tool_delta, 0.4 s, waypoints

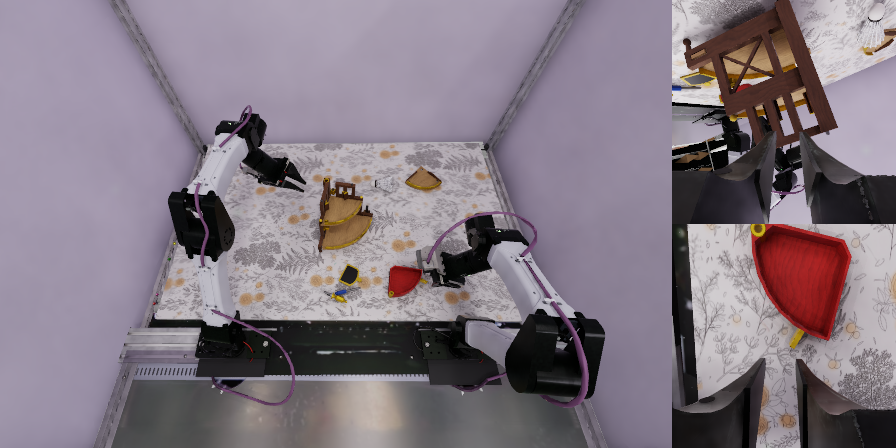R 256 778 280, -60 80 2, -2 -5 100, 25. L -118 673 530, 57 82 3, 40 -31 86, 20. Camera 858, -2 86 51, 100 2 0

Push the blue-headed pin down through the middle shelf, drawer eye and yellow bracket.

R502494495488523519501 L492469453498513525499
